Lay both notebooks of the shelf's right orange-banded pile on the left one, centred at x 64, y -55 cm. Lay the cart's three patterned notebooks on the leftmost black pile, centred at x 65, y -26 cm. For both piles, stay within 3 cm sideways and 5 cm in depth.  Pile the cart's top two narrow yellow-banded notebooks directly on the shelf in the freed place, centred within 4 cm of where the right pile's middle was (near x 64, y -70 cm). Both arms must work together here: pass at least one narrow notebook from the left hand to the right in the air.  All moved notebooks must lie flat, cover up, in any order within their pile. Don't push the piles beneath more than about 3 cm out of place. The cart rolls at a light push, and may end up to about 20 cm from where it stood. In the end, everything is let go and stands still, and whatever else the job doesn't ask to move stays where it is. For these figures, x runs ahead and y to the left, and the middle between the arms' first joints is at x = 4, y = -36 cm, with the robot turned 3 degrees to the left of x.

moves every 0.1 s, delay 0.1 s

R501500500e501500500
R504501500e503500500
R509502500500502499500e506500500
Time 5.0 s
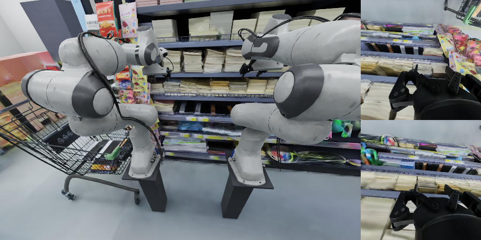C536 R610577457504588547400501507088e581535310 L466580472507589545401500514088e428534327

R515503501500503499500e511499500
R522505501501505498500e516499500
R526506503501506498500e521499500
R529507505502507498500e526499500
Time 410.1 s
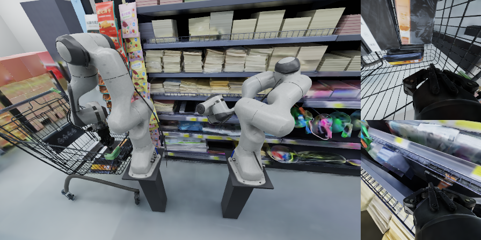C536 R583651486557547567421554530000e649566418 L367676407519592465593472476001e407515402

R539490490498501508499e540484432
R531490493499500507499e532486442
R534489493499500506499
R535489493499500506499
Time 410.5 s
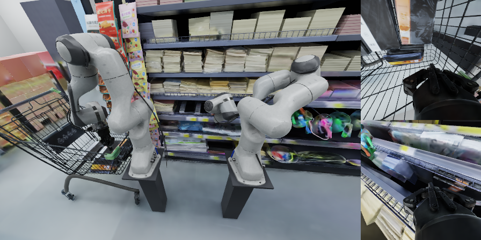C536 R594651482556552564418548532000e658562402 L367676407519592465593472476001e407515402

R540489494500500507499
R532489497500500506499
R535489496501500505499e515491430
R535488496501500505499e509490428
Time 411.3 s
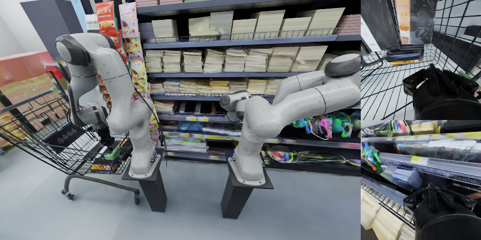C536 R615651476553561559415537538000e663557369 L367676407519592465593472476001e407515402

R522487502503498501499e494492459
R520487503503498500499
R517487504503498500499
R515487505503497499499
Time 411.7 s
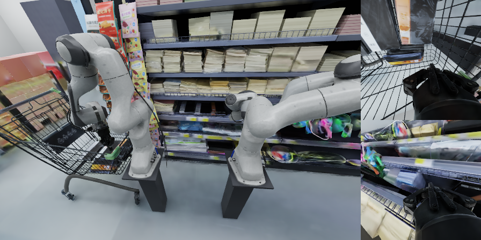C536 R621651474552563558415534540000e661555360 L367676407519592465593472476001e407515402

R513488506502497499499e493493478
R513488506502497499499e493492480
R513487506502497499499
R514488506502498499499
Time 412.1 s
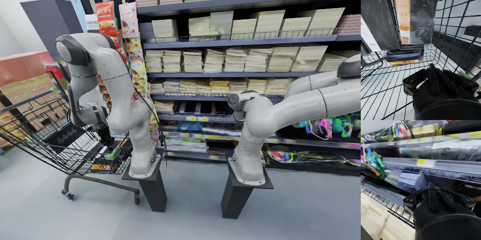C536 R623650473552563558415533540000e660553357 L367676407519592465593472476001e407515402

R512488507502498499499
R508489508502497499499e495495488
R506488509502497499499e496496490
R505488509502497499499
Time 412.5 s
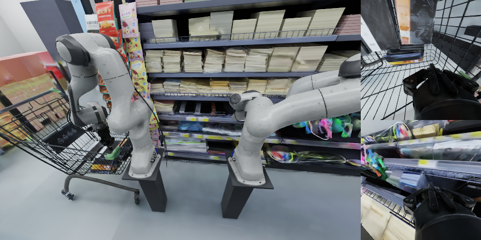C536 R624650473552563558415533541000e659551355 L367676407519592465593472476001e407515402

R505488509502497499499
R505489509502498499499
R505491507
R504494505
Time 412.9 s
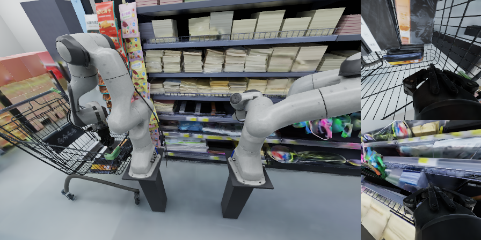C536 R625648474551562559414532540000e658550354 L367676407519592465593472476001e407515402

R502497503
R500498502
R499499501
hold
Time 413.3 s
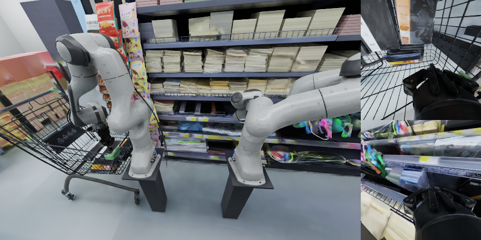C536 R626648475551562559414533540000e658550353 L367676407519592465593472476001e407515402

hold
hold
hold
R512497494500501504499
R525494487500501507499
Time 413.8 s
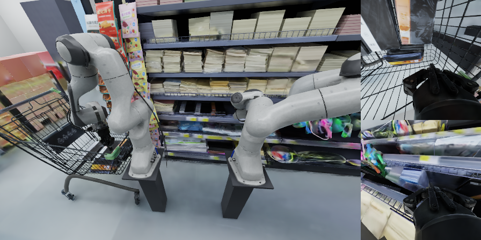C536 R626647475551562560414533539000e657550349 L367676407519592465593472476001e407515402

R537491482501502509499
R545489478501503508499e470501430
R546489478501503507499e467499438
R543490481501502505499
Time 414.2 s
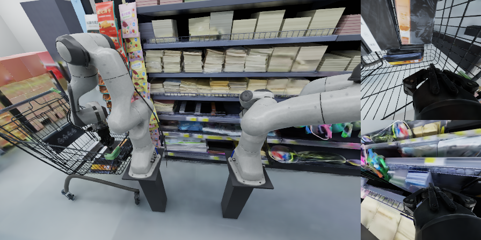C536 R638645469547566559412525541000e650550334 L367676407519592465593472476001e407515402

R542491483500499503499
R542493484500498500499
R541495485500497499499
R543498483499496498499e477487486
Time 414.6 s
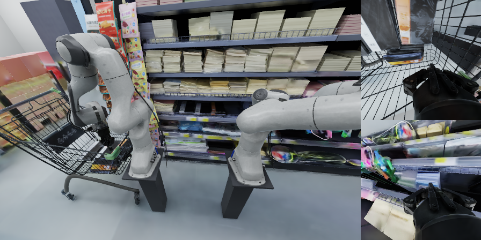C536 R651641464545565561412524540000e641550322 L367676407519592465593472476001e407515402

R544500483498494497499e480485492
R545501482498493497499
R546502482498492496499
R547503483498492496499
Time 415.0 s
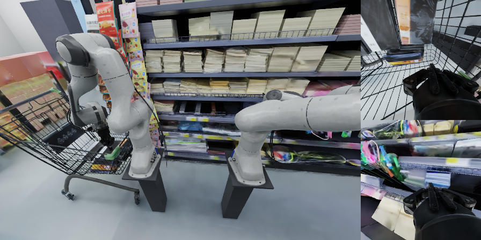C536 R664639459543564564410527534000e635549317 L367676407519592465593472476001e407515402

R546503485498492496499
R547503487499492496499
R548503490499492496499
R547504491499492496499
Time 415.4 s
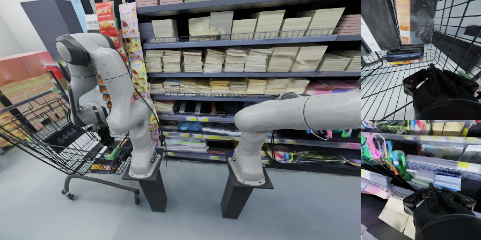C536 R679639453541561568409532526000e634549315 L367676407519592465593472476001e407515402

R548505495500491497499e518515506
R548506500501491497499e524522507
R548506505503491497499
R548506510506491498499
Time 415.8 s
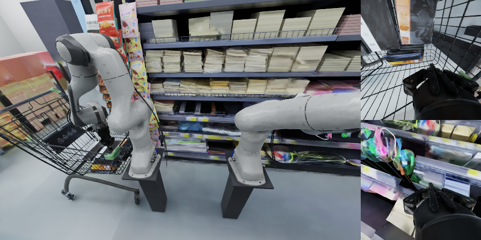C536 R691640449539560571409537519000e636552316 L367676407519592465593472476001e407515402

R549507513507491498499
R548507514508491498499
R549508516509491498499
R549509517510491498499
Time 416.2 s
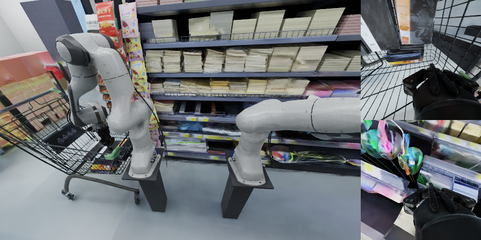C536 R707641448534553578409539512000e644561318 L367676407519592465593472476001e407515402

R547509518510492498499
R536508517508494499499
R531509519507495500499
R526508519506496501499
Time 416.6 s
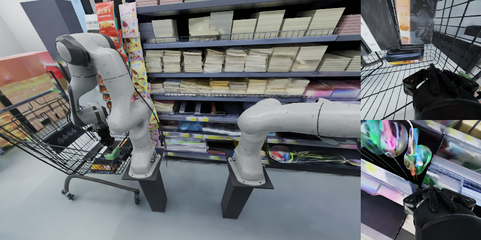C536 R717644449530547583409541510000e651570321 L367676407519592465593472476001e407515402

R524507519506497501499
R521506518505497501499
R518505517504497501499
R515505516504498501499
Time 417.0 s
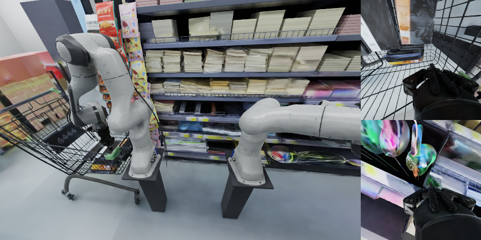C536 R722645451528544585409540509000e654575324 L367676407519592465593472476001e407515402

R514504515503498500499
R513503514503498500499e512508518
R513503514503498501499e512506519
R512503514503499501499
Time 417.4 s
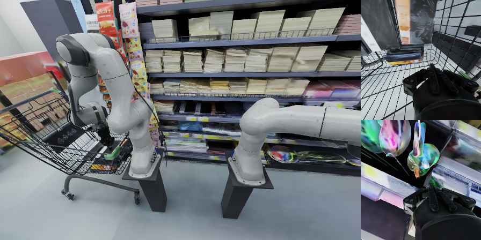C536 R725647452527542587409541508000e657579327 L367676407519592465593472476001e407515402

R509501513
R507498513
R505497512
R505497511
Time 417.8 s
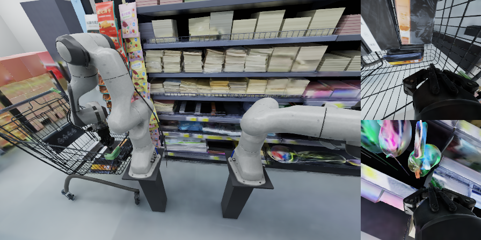C536 R726648452527541587409541508000e658580328 L367676407519592465593472476001e407515402

R504497511
R503498510
R502499508
R501500503
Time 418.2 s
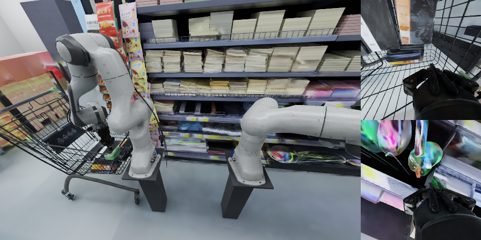C536 R727647455526540588409540509000e659580330 L367676407519592465593472476001e407515402

hold
R500500497
R500500497
R500500498
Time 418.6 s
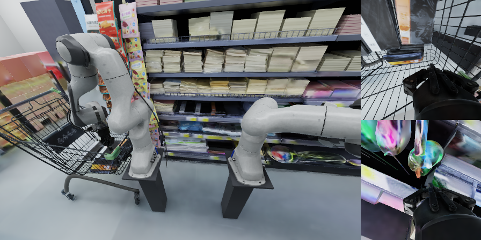C536 R727647455526540588409540509000e659581331 L367676407519592465593472476001e407515402

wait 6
R502505506502499503499
R505512514505499506499
R508517522507498508499
R510521531508498510499
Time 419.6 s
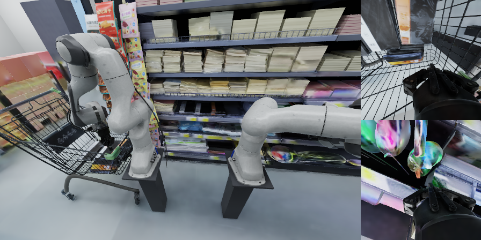C536 R728649456524538589407536509000e661583334 L367676407519592465593472476001e407515402

R509519536508499509499
R509517536507499508499
R508513533506499507499
R507511528504499506499
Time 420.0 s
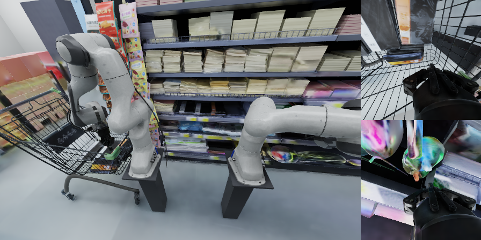C536 R729653464520535592405531509000e665589341 L367676407519592465593472476001e407515402

R507510526503500505499
R507508525503500505499
R506507526502500505499
R505508526502500505499
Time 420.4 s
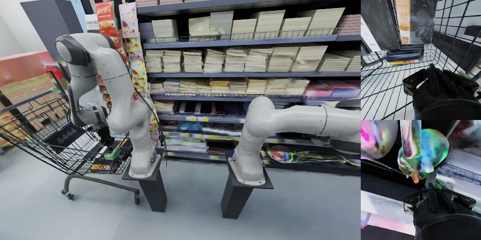C536 R731655471519533592404528509000e667593349 L367676407519592465593472476001e407515402

R505507527502500504499
R504507527501500504499
R501506520501500504499
R499505514501500504499
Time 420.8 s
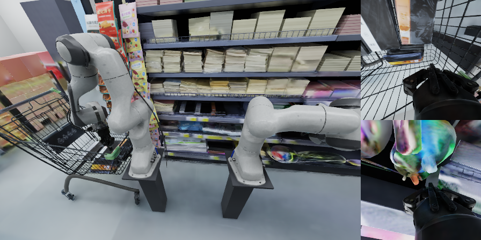C536 R732655477518533593404527509000e668594353 L367676407519592465593472476001e407515402

R497505508501500503499
R496505505501500503499
R495504504501500503499
R493504505
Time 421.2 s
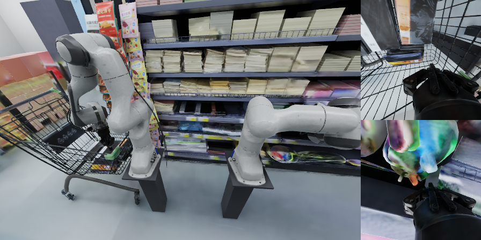C536 R731656478517533593404526509000e668595355 L367676407519592465593472476001e407515402

R493503505
R492503505
R492502504
R491502504
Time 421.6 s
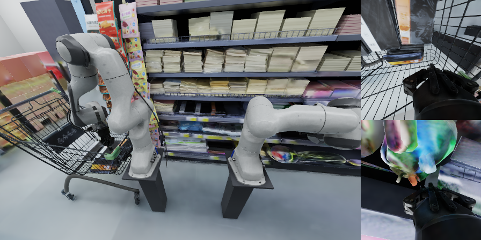C536 R731656478517533593404526509000e668595355 L367676407519592465593472476001e407515402

R490502505
R489502505
R489502506
R488502506
R487502507
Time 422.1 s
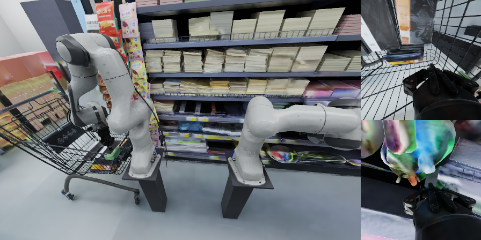C536 R731656477517532593404525509000e668595354 L367676407519592465593472476001e407515402

R487502508
R486502508
R485502509
R484502509
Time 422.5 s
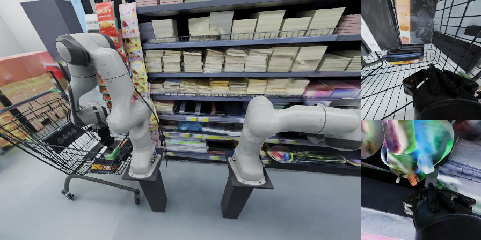C536 R730656477518533593404525510000e668595353 L367676407519592465593472476001e407515402

R483502510
R482502510
R482502510
R481502510
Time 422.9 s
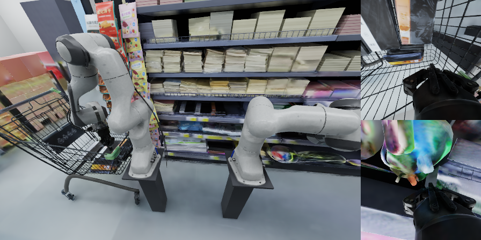C536 R730656477518533593404525510000e668595352 L367676407519592465593472476001e407515402

R480502511
R479502511
R479502512
R478502513
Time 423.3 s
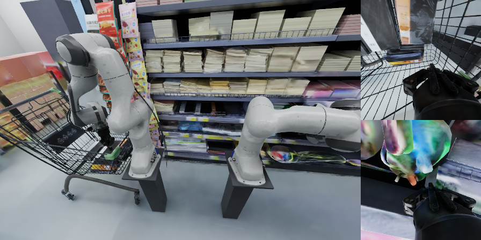C536 R730656477519533593404525511000e668595351 L367676407519592465593472476001e407515402

R478502513
R478502514
R477502514
R477502514
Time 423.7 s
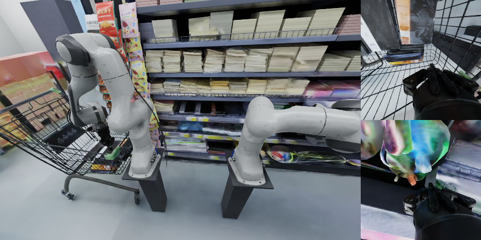C536 R729656476519533592404525511000e667595350 L367676407519592465593472476001e407515402

R478502514
R478502514
R479503515
R479503515
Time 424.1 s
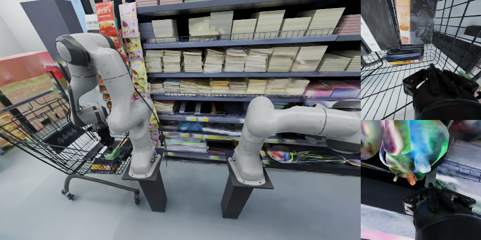C536 R729656476519533592404524511000e667595349 L367676407519592465593472476001e407515402

R481503514
R483502513
R486502511
R488502510
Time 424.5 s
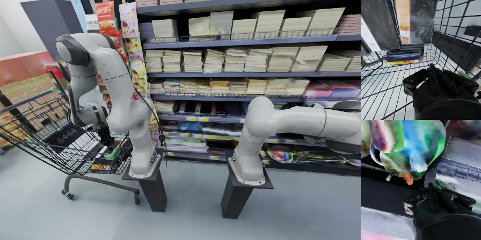C536 R726656478518532593403524510000e667595349 L367676407519592465593472476001e407515402

R490502508
R492502507
R493502506
R493502506
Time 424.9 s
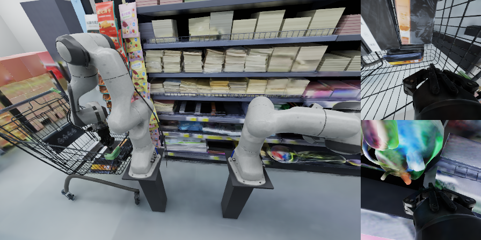C536 R725656479517532593403524510000e667596349 L367676407519592465593472476001e407515402

R495502505
R496502503
R498502502
R499502501
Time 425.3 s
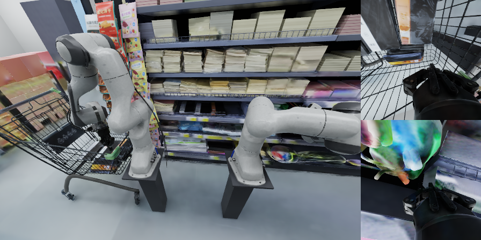C536 R724656480517532593403524509000e667596348 L367676407519592465593472476001e407515402

R499502501
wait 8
R500501494
R501500487
R499498475499501499499
R499495464498502498499
R500489453495504495499
R505486443492506493499
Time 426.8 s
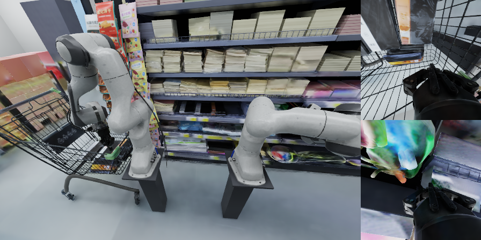C536 R720655475516531594404526508000e664595341 L367676407519592465593472476001e407515402

R508487448491507493499
R505487446489507494499
R501487446488507495499
R499487446488506496499
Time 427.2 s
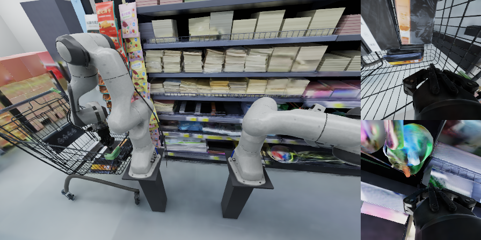C536 R718649464522534591406532511000e659589330 L367676407519592465593472476001e407515402

R501491453489506497499
R502493456489506497499
R502495461489505498499
R503496464490505499499
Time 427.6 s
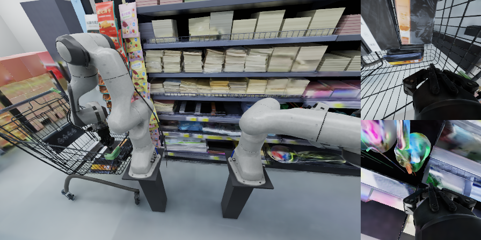C536 R714645456524539589407535510000e654582322 L367676407519592465593472476001e407515402

R505498466491505499499
R507499468492506500499
R509499471492506500499
R510500472493506501499
